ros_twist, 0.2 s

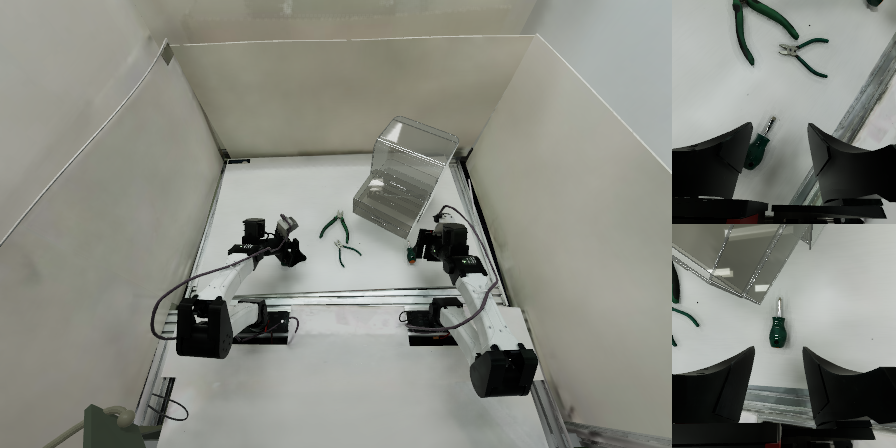R 226 -272 112, 71 13 -69, 1 -98 -18, 61. L 232 178 97, 40 -73 -55, -74 -61 26, 72. Camera -182 20 954, 52 2 -85, 0 -100 -2

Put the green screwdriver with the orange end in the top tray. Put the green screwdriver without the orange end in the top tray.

right_twist: {linear: {x: -0.025, y: 0.018, z: -0.043}, angular: {x: 0.01, y: 0.06, z: 0.00}}
right_gripper: {position: 0.062}
left_twist: {linear: {x: -0.020, y: 0.069, z: -0.008}, angular: {x: 0.33, y: -0.13, z: -0.30}}
left_gripper: {position: 0.072}
